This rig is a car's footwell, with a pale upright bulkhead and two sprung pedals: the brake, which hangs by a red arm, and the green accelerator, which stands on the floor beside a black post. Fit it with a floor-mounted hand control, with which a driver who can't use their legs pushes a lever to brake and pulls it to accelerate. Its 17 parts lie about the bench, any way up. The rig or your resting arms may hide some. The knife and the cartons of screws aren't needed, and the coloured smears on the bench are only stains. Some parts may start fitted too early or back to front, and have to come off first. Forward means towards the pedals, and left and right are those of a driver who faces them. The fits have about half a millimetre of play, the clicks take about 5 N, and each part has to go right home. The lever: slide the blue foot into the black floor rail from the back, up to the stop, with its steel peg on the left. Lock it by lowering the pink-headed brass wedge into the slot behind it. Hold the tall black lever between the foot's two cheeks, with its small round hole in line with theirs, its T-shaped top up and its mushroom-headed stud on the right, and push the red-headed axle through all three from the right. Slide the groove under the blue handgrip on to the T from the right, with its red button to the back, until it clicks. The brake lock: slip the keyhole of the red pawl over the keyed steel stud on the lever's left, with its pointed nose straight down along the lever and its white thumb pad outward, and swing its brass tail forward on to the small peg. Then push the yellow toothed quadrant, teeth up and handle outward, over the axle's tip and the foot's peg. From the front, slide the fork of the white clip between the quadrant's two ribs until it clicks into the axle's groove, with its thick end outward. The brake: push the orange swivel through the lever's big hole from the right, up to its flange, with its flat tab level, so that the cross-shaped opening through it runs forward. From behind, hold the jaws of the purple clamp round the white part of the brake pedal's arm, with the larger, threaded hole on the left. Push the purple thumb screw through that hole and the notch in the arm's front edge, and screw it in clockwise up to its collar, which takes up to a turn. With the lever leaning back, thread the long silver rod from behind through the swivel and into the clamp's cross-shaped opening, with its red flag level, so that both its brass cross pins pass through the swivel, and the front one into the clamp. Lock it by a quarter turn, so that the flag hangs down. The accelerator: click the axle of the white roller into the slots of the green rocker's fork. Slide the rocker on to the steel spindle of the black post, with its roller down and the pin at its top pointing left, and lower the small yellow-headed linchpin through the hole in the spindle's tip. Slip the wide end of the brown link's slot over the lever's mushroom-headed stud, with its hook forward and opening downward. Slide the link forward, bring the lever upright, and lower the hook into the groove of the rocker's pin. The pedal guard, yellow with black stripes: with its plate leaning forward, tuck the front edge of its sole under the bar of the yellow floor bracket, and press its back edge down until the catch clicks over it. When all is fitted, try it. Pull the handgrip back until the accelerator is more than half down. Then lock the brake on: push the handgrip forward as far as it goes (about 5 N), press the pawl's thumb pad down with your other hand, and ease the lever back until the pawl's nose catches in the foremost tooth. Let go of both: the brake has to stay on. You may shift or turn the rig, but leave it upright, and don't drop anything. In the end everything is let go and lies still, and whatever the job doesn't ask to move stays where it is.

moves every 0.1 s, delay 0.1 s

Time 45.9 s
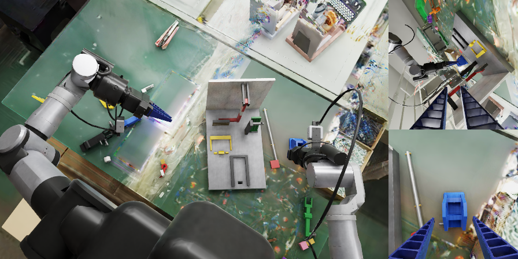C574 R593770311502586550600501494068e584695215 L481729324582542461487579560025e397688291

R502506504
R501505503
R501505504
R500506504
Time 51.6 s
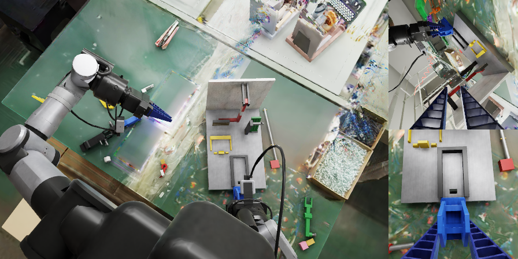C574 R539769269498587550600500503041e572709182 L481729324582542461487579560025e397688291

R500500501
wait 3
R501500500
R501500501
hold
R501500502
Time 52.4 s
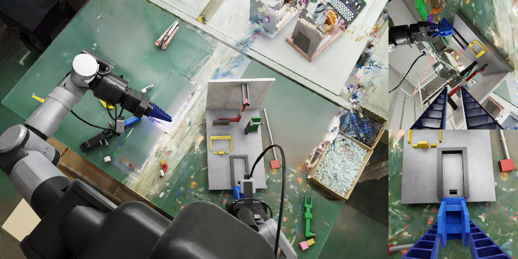C574 R539769270498587550600500503041e572709182 L481729324582542461487579560025e397688291

R500500502
R500500503
R500500503
hold
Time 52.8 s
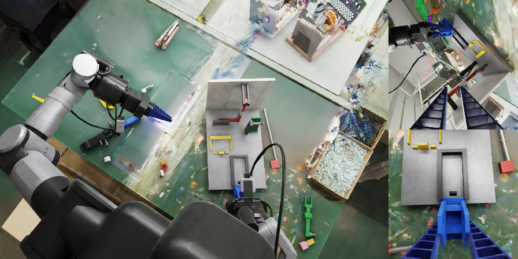C574 R539769271498587550600500503041e572710183 L481729324582542461487579560025e397688291

hold
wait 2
R499500508
R499500516
R499500520
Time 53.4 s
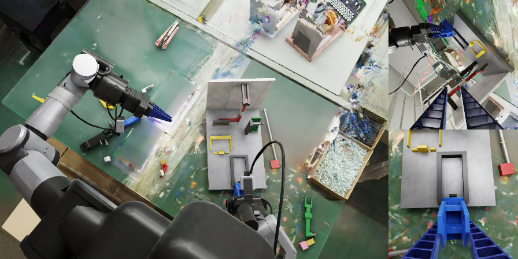C574 R539769274498587550600500503041e571710186 L481729324582542461487579560025e397688291

R499500520
R499500519
R499500519
R499500520
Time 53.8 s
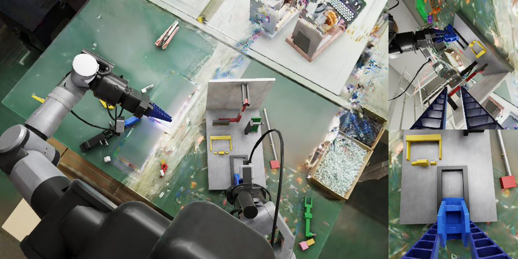C574 R539769282498587550600500503041e570711194 L481729324582542461487579560025e397688291

R499500520
R499500518
R499500515
R499500511
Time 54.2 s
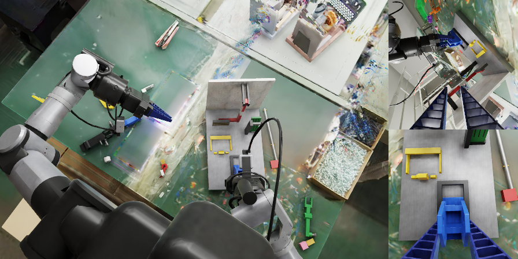C574 R539769289499587550600500503041e569712200 L481729324582542461487579560025e397688291

R499500509
R499500508
R499500507
R499500504
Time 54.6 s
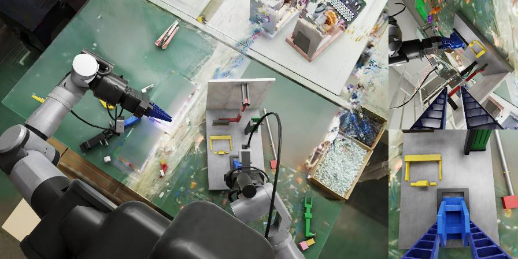C574 R539769293499587550600500503041e568712204 L481729324582542461487579560025e397688291

R499500505
R499500506
R499500506
R499500504
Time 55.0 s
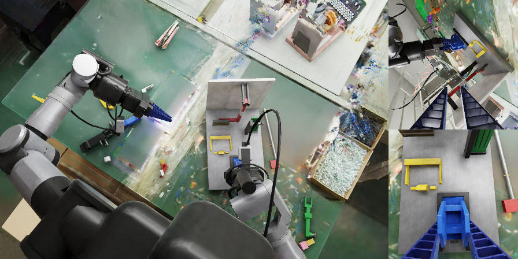C574 R539769295499587550600500503041e568712205 L481729324582542461487579560025e397688291

R500500503
R499500503
R499500502
R500500502
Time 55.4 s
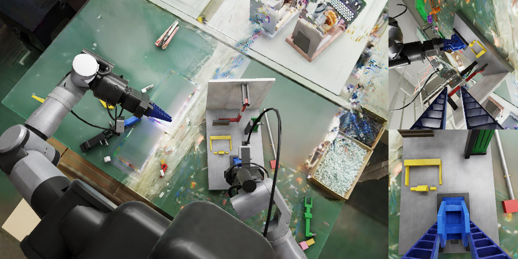C574 R539769295499587549600500503041e567711206 L481729324582542461487579560025e397688291

R500500503
R499500502
R499500502
R500500502
R500500503
R499500502
R499500502
R500500502
R500500503
R499500501
R500500500
R500500501500500500521
R500499501500500500521
R500500500500500500518
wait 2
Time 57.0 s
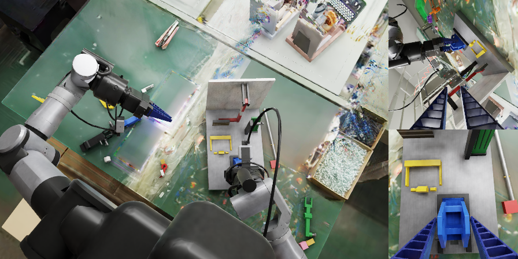C574 R539769295499587549600500503060e567711206 L481729324582542461487579560025e397688291

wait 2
R500497498
R500493496
R500490495
R500488494
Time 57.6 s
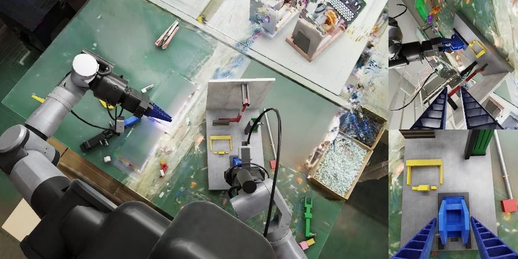C574 R539767294499587549600500503060e568711205 L481729324582542461487579560025e397688291

R501484491
R501481489
R503488483499503501500
R505496477497506502500
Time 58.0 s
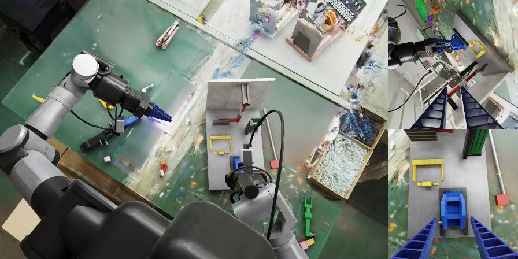C574 R539761289499587549600501501060e569711202 L481729324582542461487579560025e397688291

R510501464495512504493
R514500455494516505493
R519501449492518506493
R521500449492519506500e511492464
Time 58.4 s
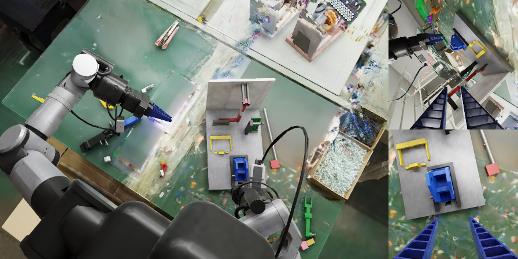C574 R544762271502592540598507480053e571711191 L481729324582542461487579560025e397688291

R525500450492521505495e514488463
R527500451492521505500
R531501453492522505500
R535501455492523504500
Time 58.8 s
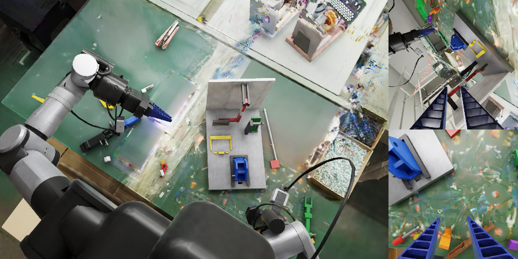C574 R555762250504596527585511449049e574706176 L481729324582542461487579560025e397688291

R539500459492524503500e516475469
R543500462492525503500e520471474
R547501470492524502500
R548502475492523501500
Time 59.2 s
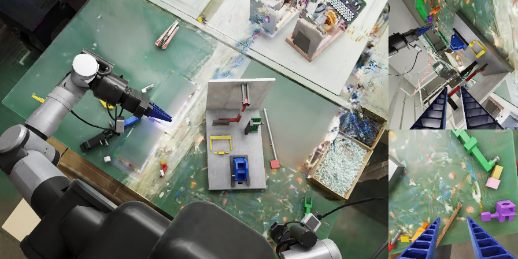C574 R571762234506599514562507422049e579697165 L481729324582542461487579560025e397688291

R542502484494519500500e516480495
R535502490495515500500e518479500
R526504495497510500500
R519507498498507500500
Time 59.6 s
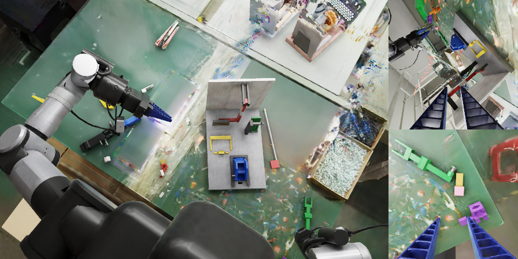C574 R585763229508600505543501410049e584692164 L481729324582542461487579560025e397688291

R512508499499505500500
R509508501499503500500e507493503
R505505501e507492503
R502501499
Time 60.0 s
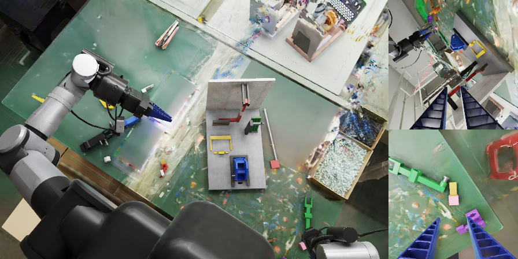C574 R589766228508600503538500408049e585690164 L481729324582542461487579560025e397688291

hold
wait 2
R501510501
R501520501
R500516500
